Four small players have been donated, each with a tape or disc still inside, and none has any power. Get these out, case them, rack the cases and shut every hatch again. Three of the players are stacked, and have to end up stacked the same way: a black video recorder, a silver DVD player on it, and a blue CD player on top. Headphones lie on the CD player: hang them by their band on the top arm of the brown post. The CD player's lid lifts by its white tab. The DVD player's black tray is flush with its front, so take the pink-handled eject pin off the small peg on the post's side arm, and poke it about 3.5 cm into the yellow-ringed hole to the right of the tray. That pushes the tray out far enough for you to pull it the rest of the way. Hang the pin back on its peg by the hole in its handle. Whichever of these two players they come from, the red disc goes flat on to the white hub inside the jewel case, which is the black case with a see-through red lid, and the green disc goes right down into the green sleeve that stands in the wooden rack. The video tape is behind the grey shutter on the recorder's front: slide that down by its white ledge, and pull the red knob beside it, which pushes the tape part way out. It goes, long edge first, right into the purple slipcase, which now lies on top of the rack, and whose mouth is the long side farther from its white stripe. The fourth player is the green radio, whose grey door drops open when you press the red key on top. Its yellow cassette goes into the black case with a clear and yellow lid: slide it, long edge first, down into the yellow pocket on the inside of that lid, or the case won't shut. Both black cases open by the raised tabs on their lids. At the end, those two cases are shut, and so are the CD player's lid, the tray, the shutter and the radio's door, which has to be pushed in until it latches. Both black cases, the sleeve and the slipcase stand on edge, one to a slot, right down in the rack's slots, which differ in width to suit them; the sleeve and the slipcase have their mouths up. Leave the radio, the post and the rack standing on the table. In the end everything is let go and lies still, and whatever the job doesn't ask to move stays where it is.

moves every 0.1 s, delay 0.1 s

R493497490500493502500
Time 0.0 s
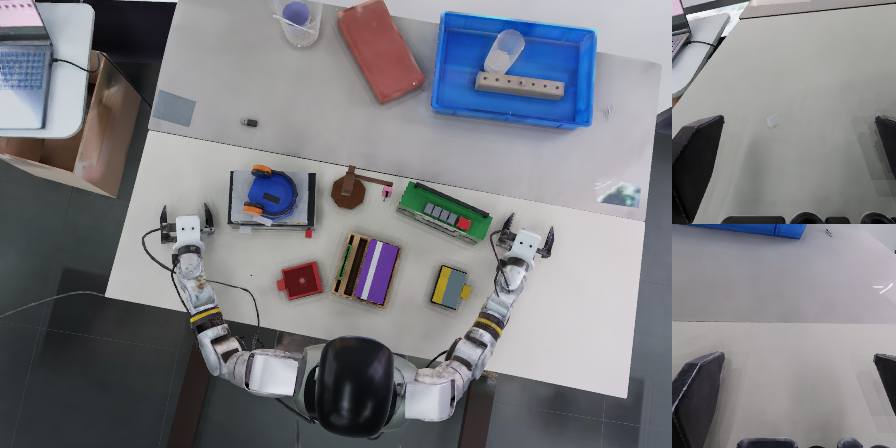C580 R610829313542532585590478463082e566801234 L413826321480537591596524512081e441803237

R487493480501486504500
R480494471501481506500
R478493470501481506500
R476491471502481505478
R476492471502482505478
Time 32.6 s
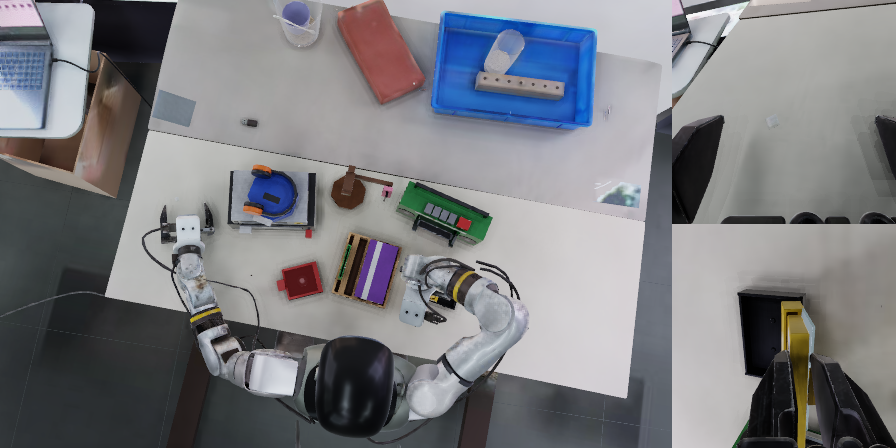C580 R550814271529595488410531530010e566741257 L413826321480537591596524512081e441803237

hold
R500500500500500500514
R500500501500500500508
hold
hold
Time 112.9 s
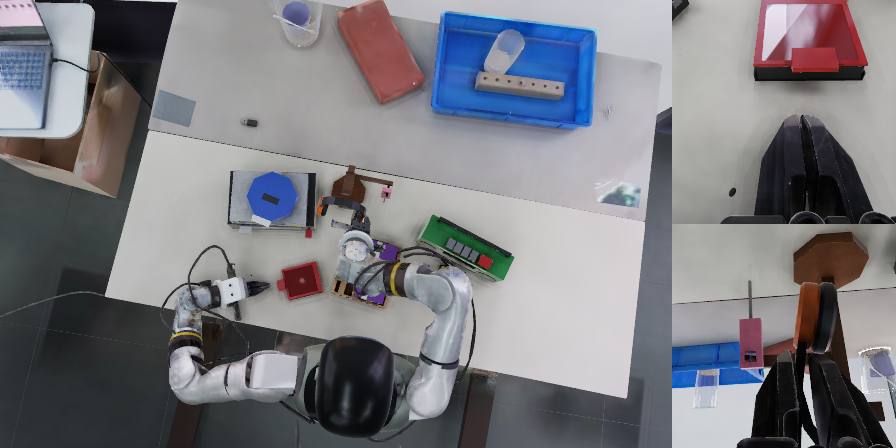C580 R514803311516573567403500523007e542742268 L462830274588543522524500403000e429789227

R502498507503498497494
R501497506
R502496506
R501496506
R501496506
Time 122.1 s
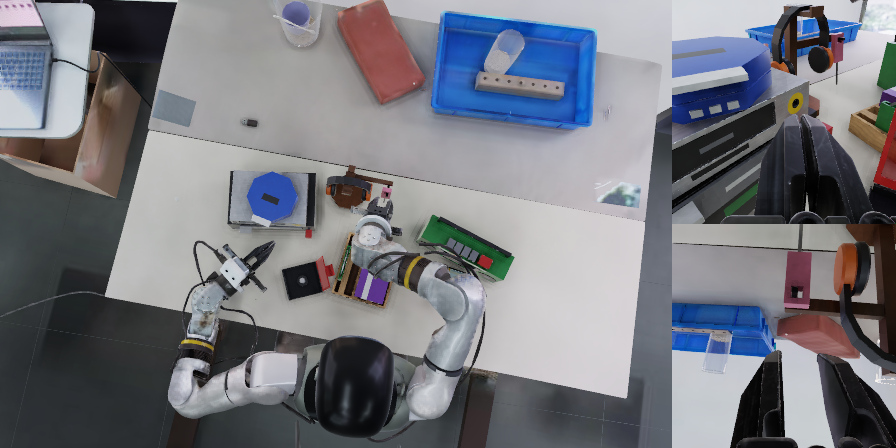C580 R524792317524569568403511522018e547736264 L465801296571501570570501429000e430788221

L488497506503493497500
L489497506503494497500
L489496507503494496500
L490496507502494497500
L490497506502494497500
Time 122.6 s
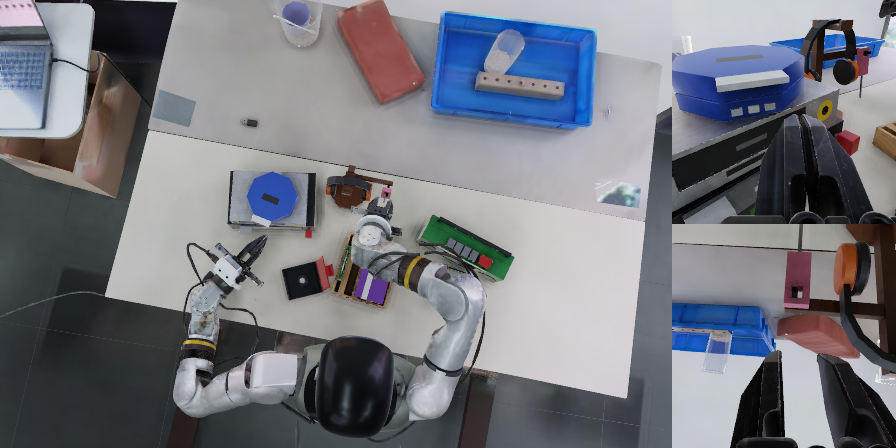C580 R524792317524569568403511522018e547736264 L462800299566496575576500434000e431791221

L489497506503494497500
L490497505503494497500
L493497503502496498500
L495498501
L496498501
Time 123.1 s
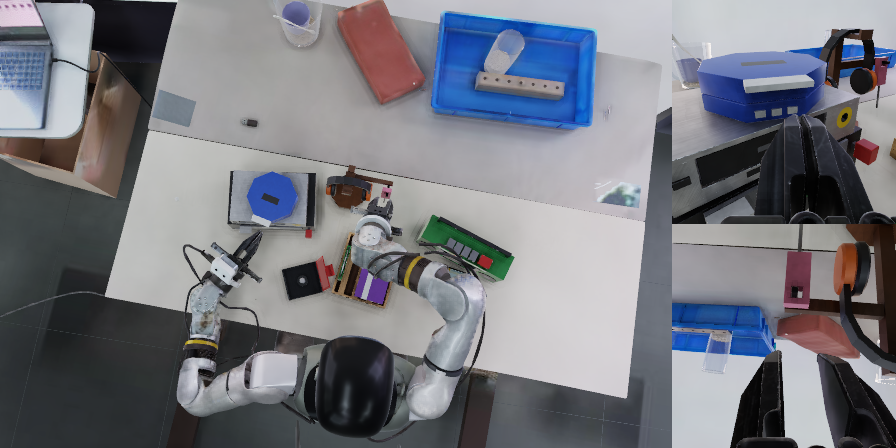C580 R524792317524569568403511522018e547736264 L460800300561492579579500439000e432792221

L497498501
L497498500
L498499500
hold
hold
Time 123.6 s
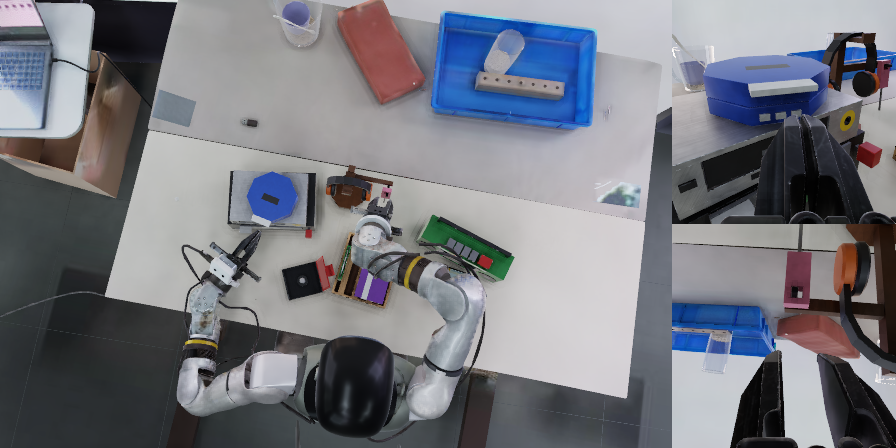C580 R524792317524569568403511522018e547736264 L459799300560491579579500439000e432792221

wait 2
L503500505
L507500510
L510501513
L512503512
L508504507
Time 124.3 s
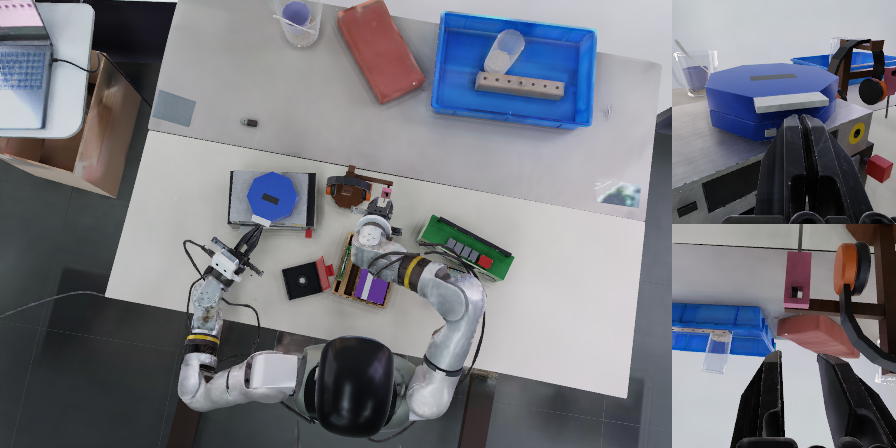C580 R524792317524569568403511522018e547736264 L461798304559490580580500440000e432793223

L505504502
L503497501
L504491501
L505486501
L503481502
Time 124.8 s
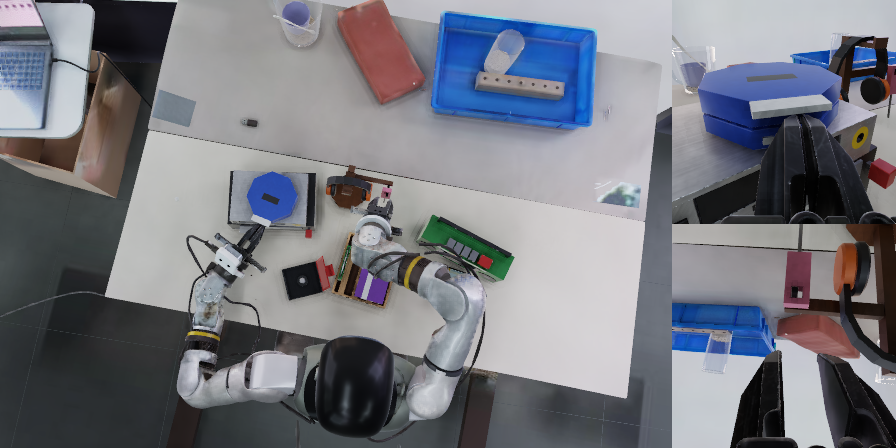C580 R524792317524569568403511522018e547736264 L462796305560492580580500440000e431791225

L504476505
L505471508
L507469511
L508469514
L510470518
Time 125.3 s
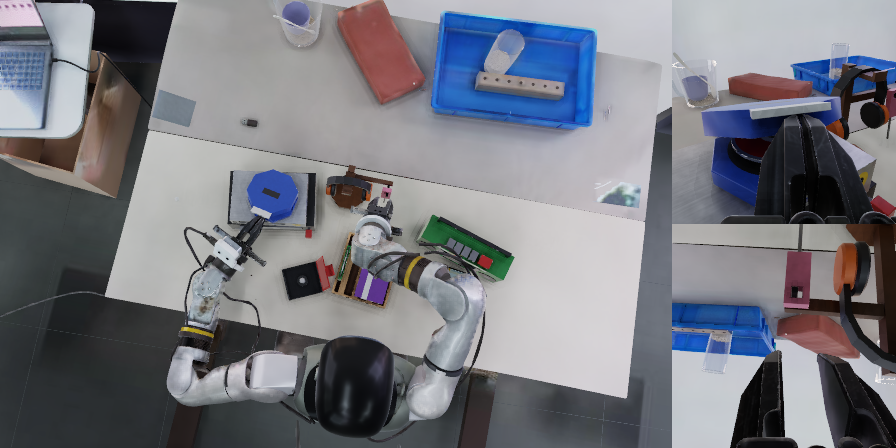C580 R524792317524569568403511522018e547736264 L464785310560492580580500440000e428787229

L510472520
L511477522
L512480524
L509490521
L505497517
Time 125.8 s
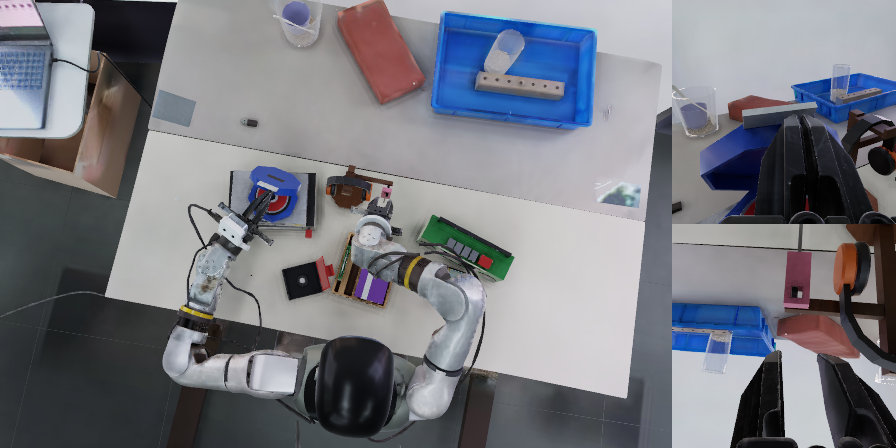C580 R524792317524569568403511522018e547736264 L468775319561490579579500439000e427784237

L503499512
L503498509
L503498508
L503497508
L503496509
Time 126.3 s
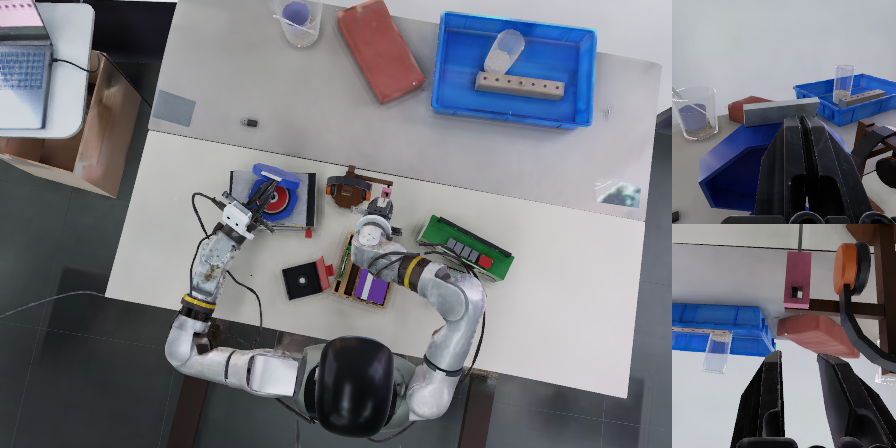C580 R524792317524569568403511522018e547736264 L469775323560491579580499439000e428784242

L503496509
L502497506
L501499503
L500499502
L500499502
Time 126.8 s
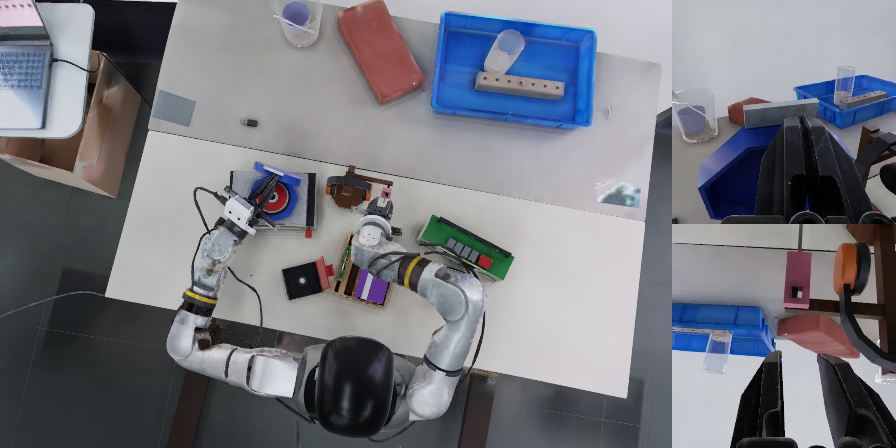C580 R524792317524569568403511522018e547736264 L470774324560491579579499439000e428784244

L500499502
hold
hold
hold
hold
hold
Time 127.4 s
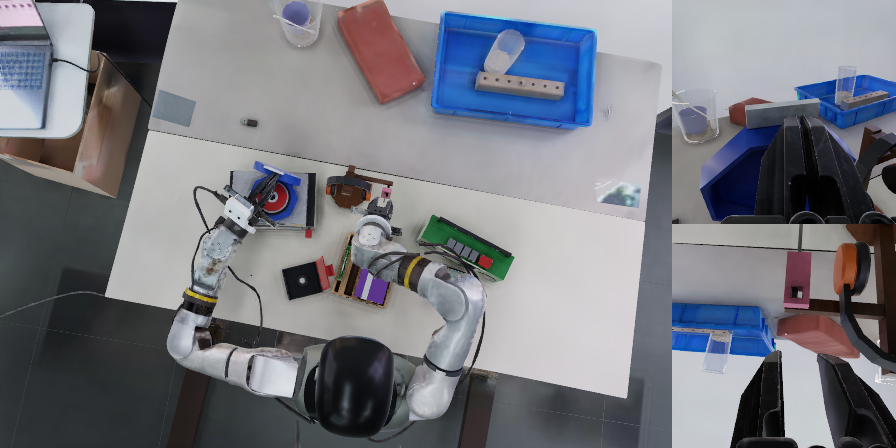C580 R524792317524569568403511522018e547736264 L470774325560491579580499439000e428783243

L494501490
L488504481
L486504478497503504519
L489503482495507507519
L491502489493510511539
L491511494489510512527
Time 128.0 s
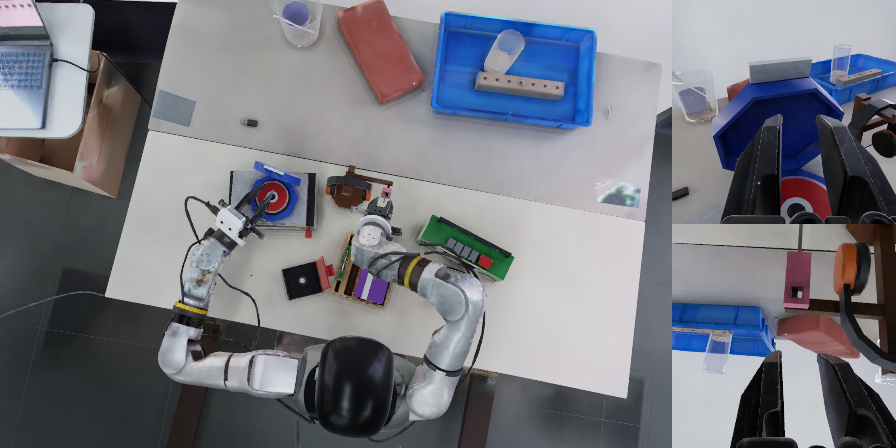C580 R524792317524569568403511522018e547736264 L465779317567506574574503433036e425778239

L489518498486508513540
L489521498485507513527
L490522497485507513526
L491523496485505512513
L492520497488504510507
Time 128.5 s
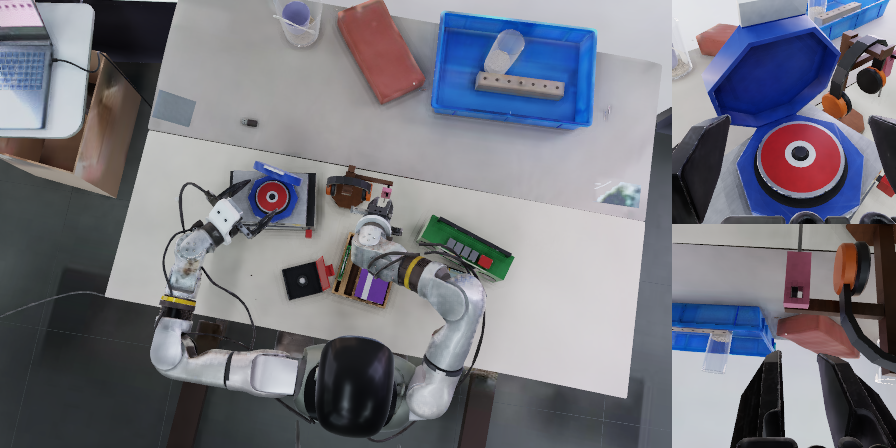C580 R524792317524569568403511522018e547736264 L462787316571533562565502424080e424770241

L493516497491503508500
L493514498493501506500
L495512498494501506500
L496510498495501505500
L495508499496501505500
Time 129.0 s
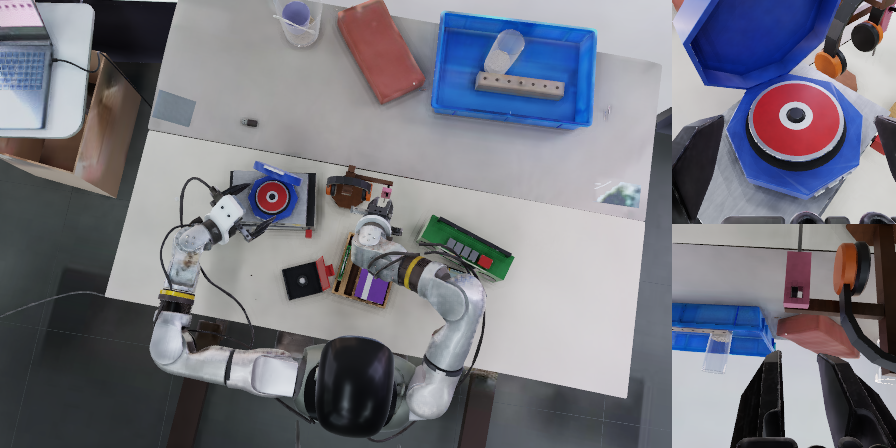C580 R524792317524569568403511522018e547736264 L462792315570544556562500422080e425768243

L495509498496501505500
L495508499496501505500
L496505499498500503500
L497501500
L497500500
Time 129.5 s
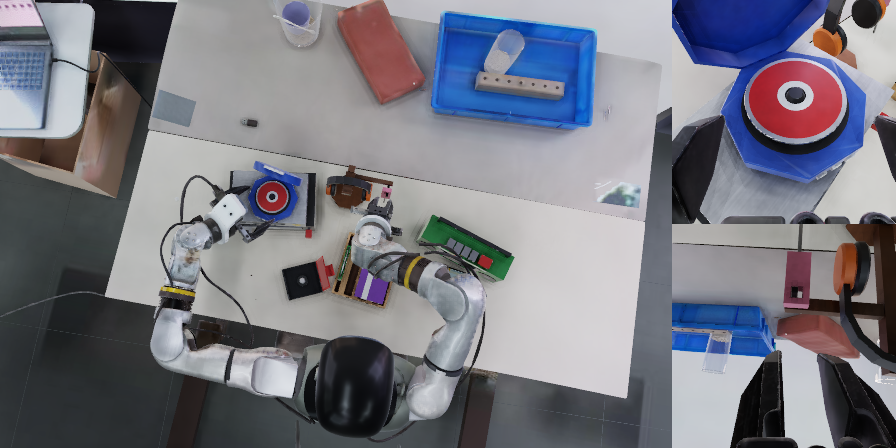C580 R524792317524569568403511522018e547736264 L461795314569550552561499421080e425768244

L498497501
L498497501
L498497501
L499497502
L499498501
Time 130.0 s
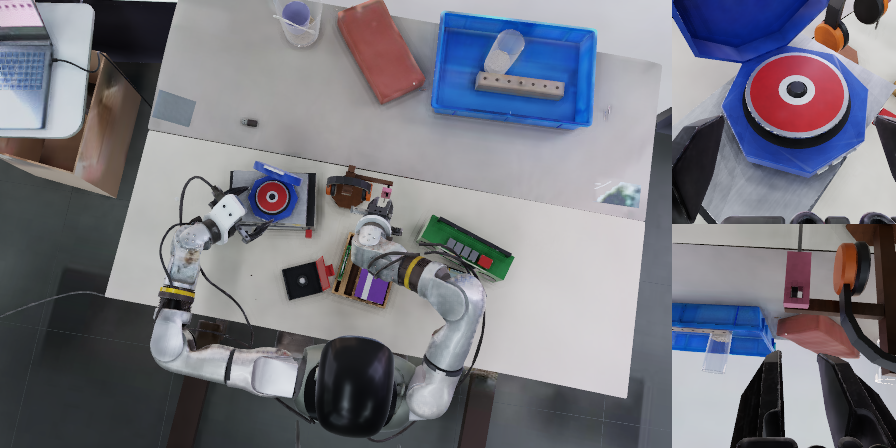C580 R524792317524569568403511522018e547736264 L460795314568550553561500421080e425767244

hold
hold
hold
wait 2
L506504505
L512509511
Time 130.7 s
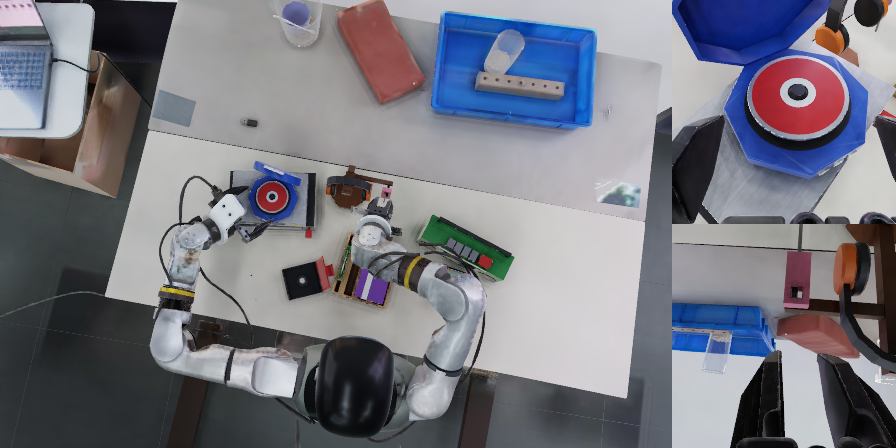C580 R524792317524569568403511522018e547736264 L461794315569549553561500421080e425768245

L514514511
L510517508497499502500
L507514505497499502500
L506511504
L503507502
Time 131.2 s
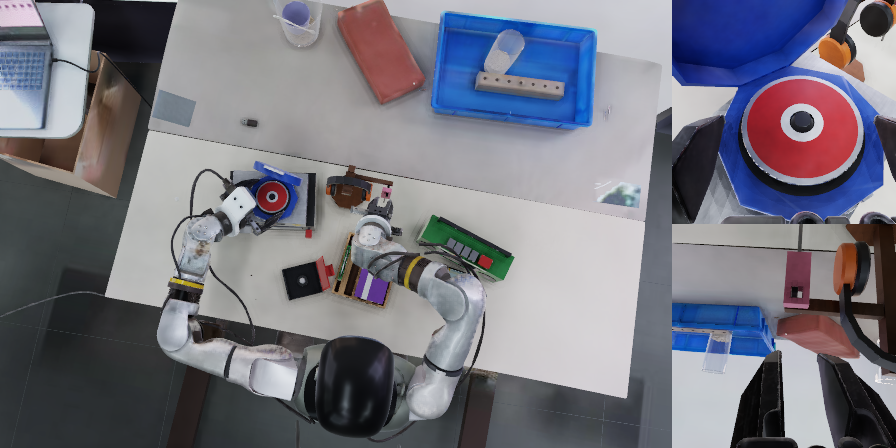C580 R524792317524569568403511522018e547736264 L465798319568549554562499422080e427772249

L502505501
L501503500
L501502500
L501502500500500501495
L502502500500500501495
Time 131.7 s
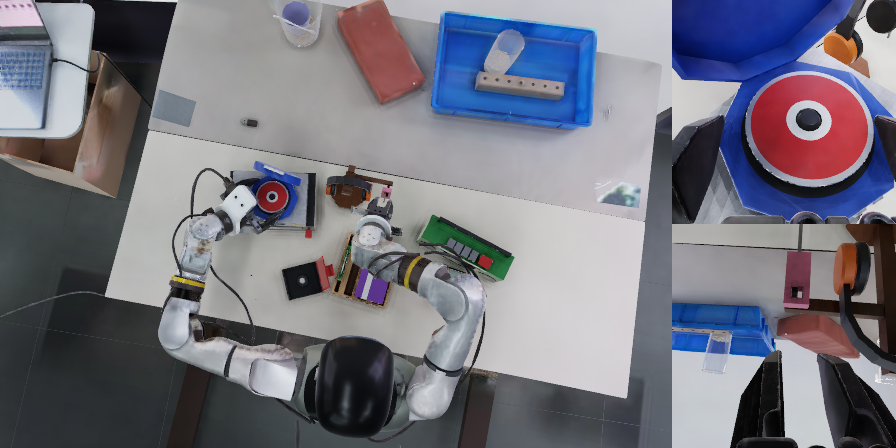C580 R524792317524569568403511522018e547736264 L465799320568550554563499422078e427773250

L502501500500500501490
L502501499500501500490
L502500499500501500490
L500500500501500500490
L499500500500500500490
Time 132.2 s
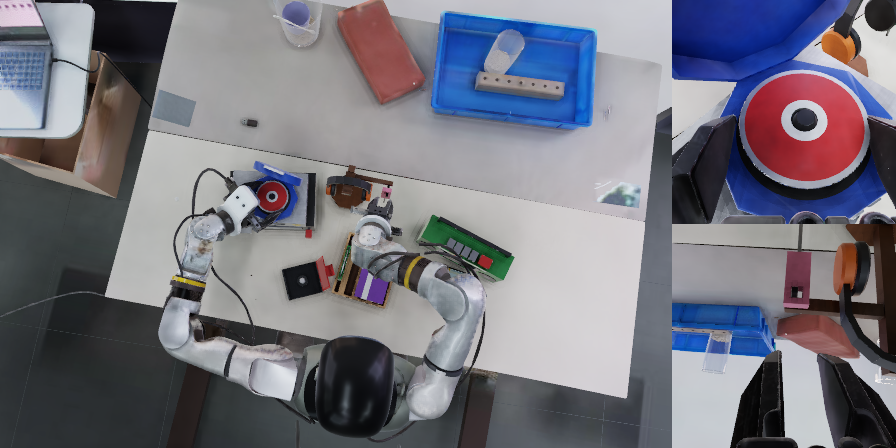C580 R524792317524569568403511522018e547736264 L466799319568550553562499422068e427773250

L500500500500500500495
L499500500500500500495
L499500500500500500495
L500500500500500500505
L499493499
L499486498
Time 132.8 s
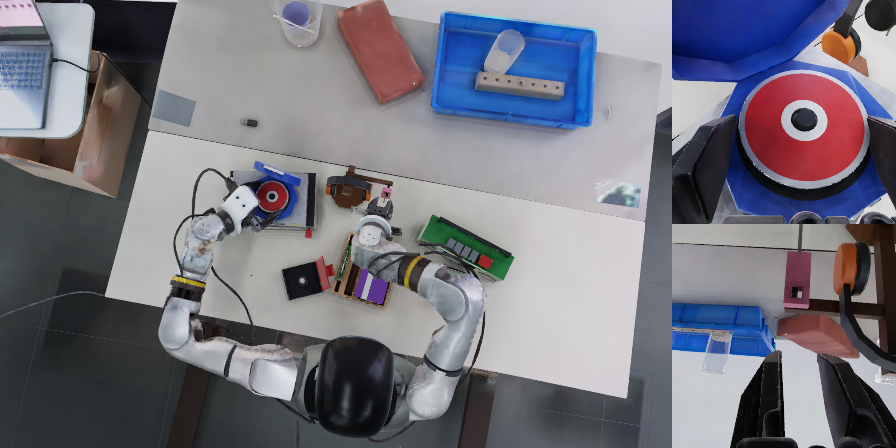C580 R524792317524569568403511522018e547736264 L465798319568551553562499422068e426771248

L496478487501504499500
L494475475501508497500
L496481465502513495500
L499490462501515494500
L500493462503516494500
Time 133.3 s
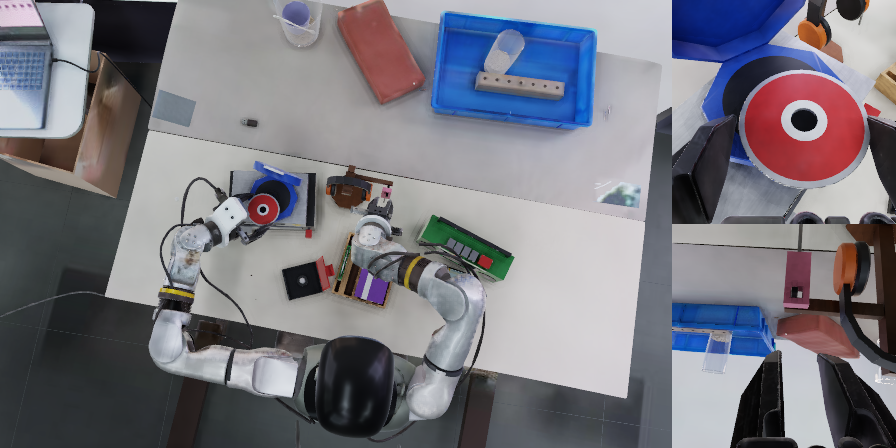C580 R524792317524569568403511522018e547736264 L461796308573551545554496416068e424766242

L501492475503511495500
L504495477504510496500
L504503473503510497500
L502514464501511498500
L502507475502508499500
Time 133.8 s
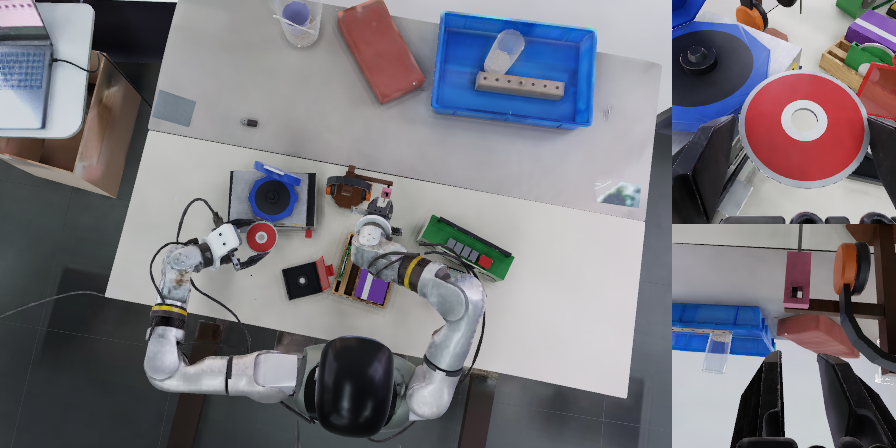C580 R524792317524569568403511522018e547736264 L461798294582547533540494409068e423766235

L509512480502507500500
L514521480501507500500
L517530476500507500500
L513524481499505500500
L516524484500505501500
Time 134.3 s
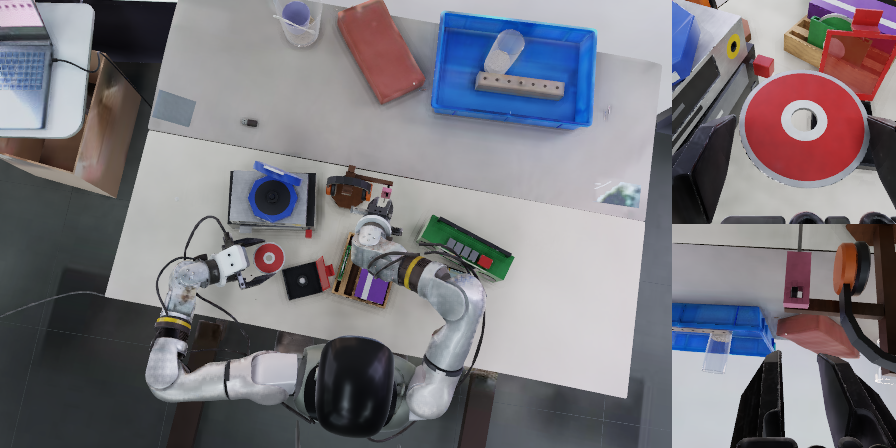C580 R524792317524569568403511522018e547736264 L465806286584547526532496405068e423771230

L520527485500504501500
L524531483500504501500
L519526484498504501500
L517522486498503501500
L515520488499502501500
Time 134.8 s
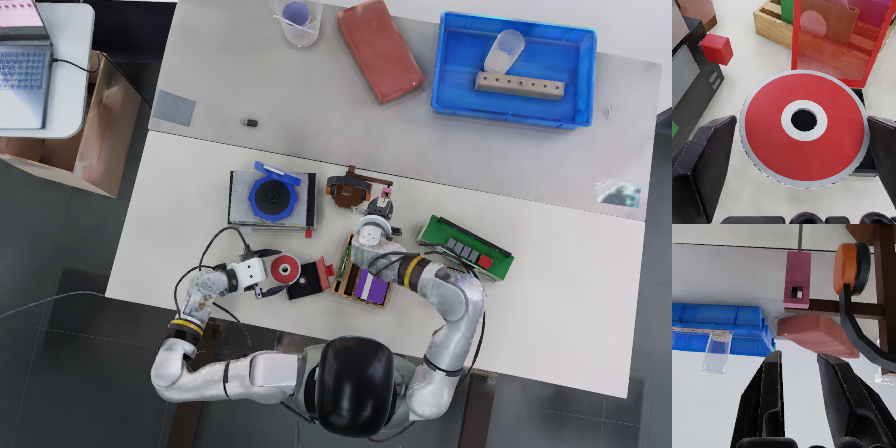C580 R524792317524569568403511522018e547736264 L473816282584549524528499404068e424776230

L515518488
L513516490499502500500
L511513490
L510510491498502500500
L508509492
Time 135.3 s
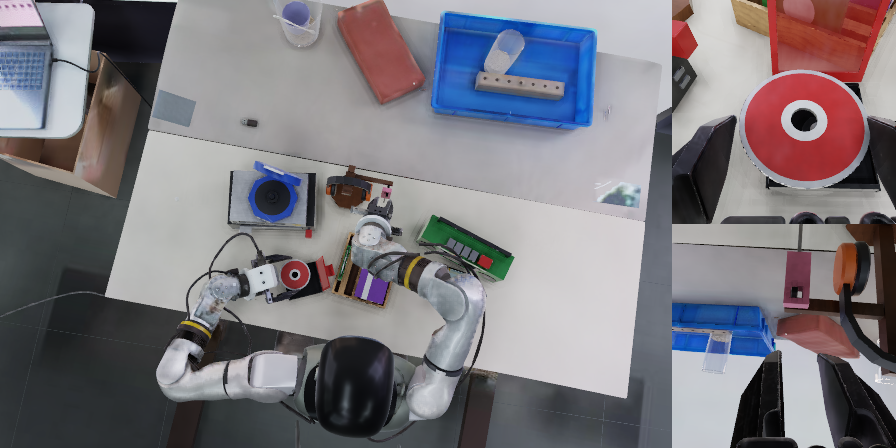C580 R524792317524569568403511522018e547736264 L477822279584550523526501404068e425780229

L509508492
L509508492
L508508492498501500500
L507506493
L505504493
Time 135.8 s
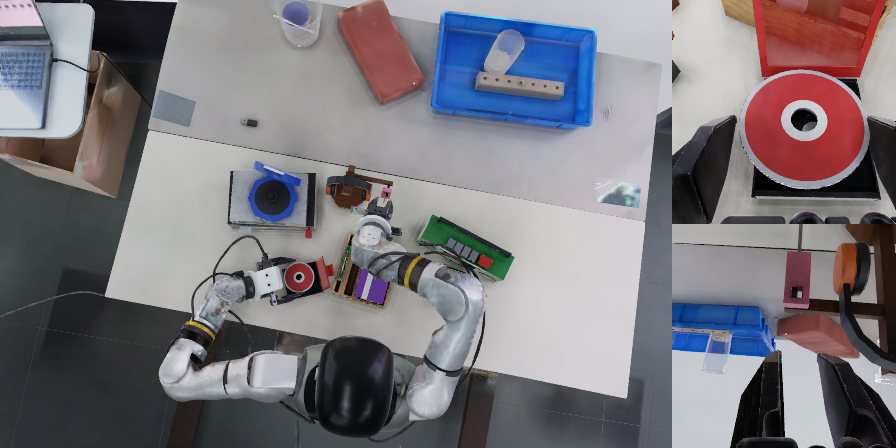C580 R524792317524569568403511522018e547736264 L479825279583551523526501403068e426782229

L505502494
L504501494
L504501494
L504501494
L503501495
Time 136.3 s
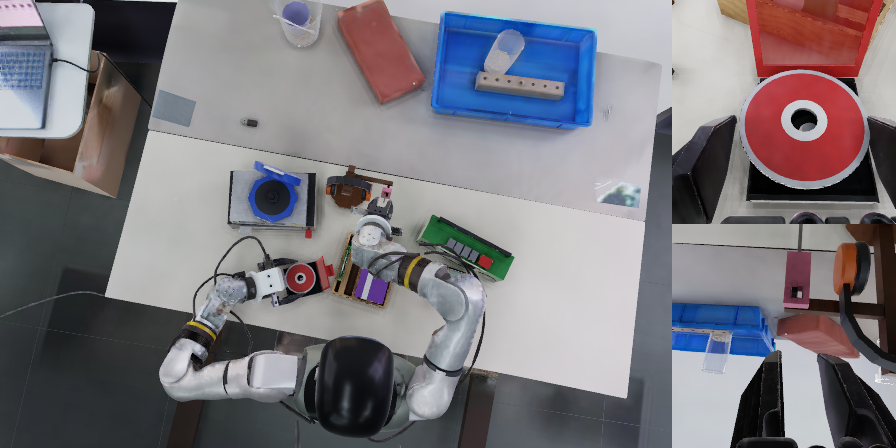C580 R524792317524569568403511522018e547736264 L480825278583551522525501403068e426782229

L502501497
hold
hold
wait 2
L500503500
L500506500
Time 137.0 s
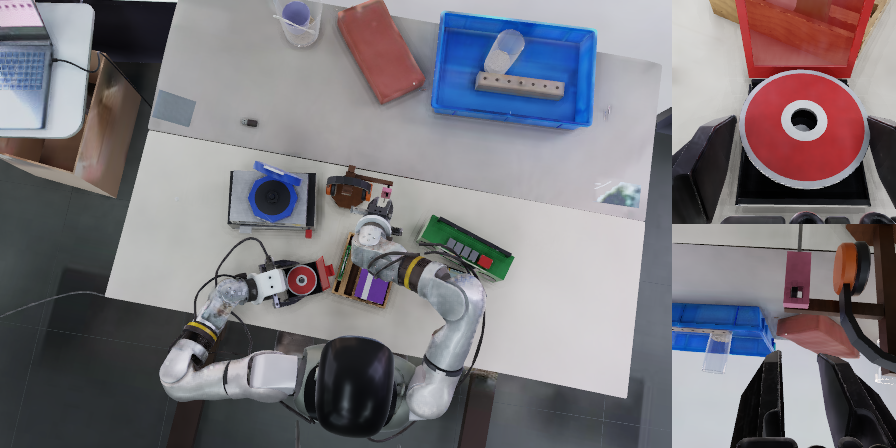C580 R524792317524569568403511522018e547736264 L481826277584550521525499403068e426783229

L499506501
L499507501
L500507501
L500507501
L499504501
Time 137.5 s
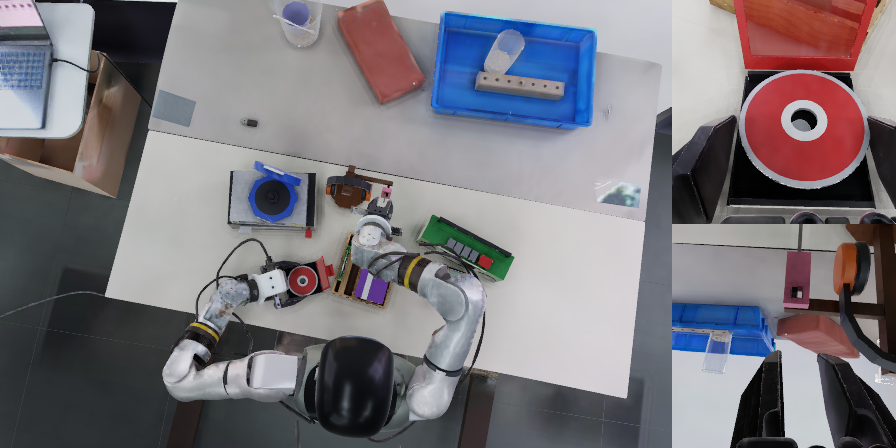C580 R524792317524569568403511522018e547736264 L481829277584550522526498403068e427785229

L499502501
L499503501
L499505501
L499504501
L499502501
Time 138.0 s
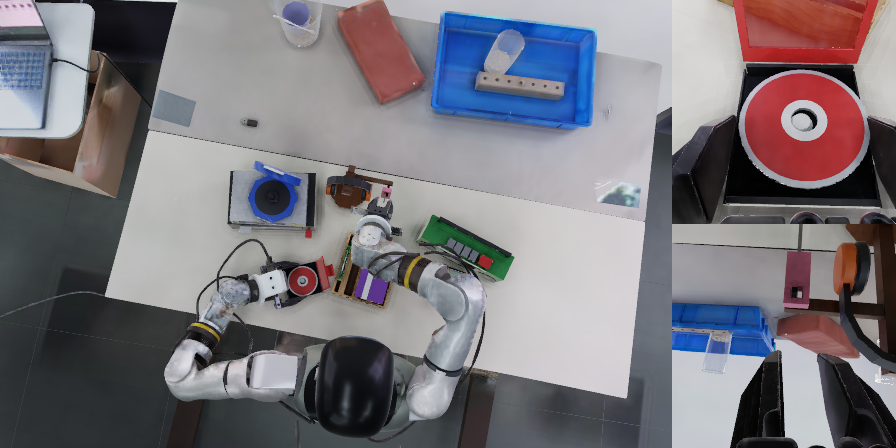C580 R524792317524569568403511522018e547736264 L481830277584550522526499403068e427786229

hold
L499502501
hold
hold
hold
